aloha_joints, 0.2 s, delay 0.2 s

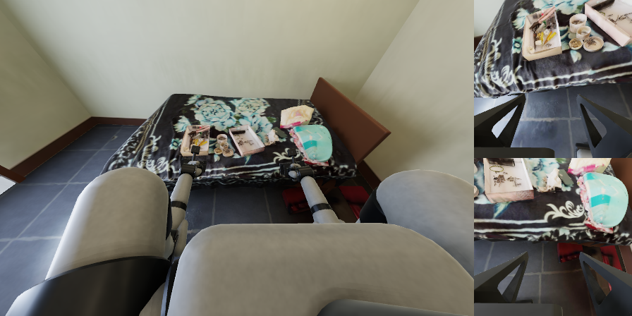R joints 6 15 0 -98 1 40 1, 585 -283 194, 73 -14 -66, 0 -98 21, 89. L joints 5 15 1 -97 0 40 -1, 595 292 204, 74 14 -65, -2 -97 -23, 89. Torso joints 677. Base. Camera 67 59 817, 68 -2 -73, -1 -100 2
[0.081, 0.268, 0.010, -1.692, -0.008, 0.699, -0.013, 0.99, 0.113, 0.254, 0.007, -1.709, 0.012, 0.703, 0.014, 0.99, 0.677, 0.000, 0.000, 0.000]

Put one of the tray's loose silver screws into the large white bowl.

[0.081, 0.268, 0.010, -1.689, -0.008, 0.699, -0.013, 0.99, 0.113, 0.254, 0.007, -1.709, 0.015, 0.703, 0.018, 0.99, 0.684, 0.000, 0.000, 0.000]
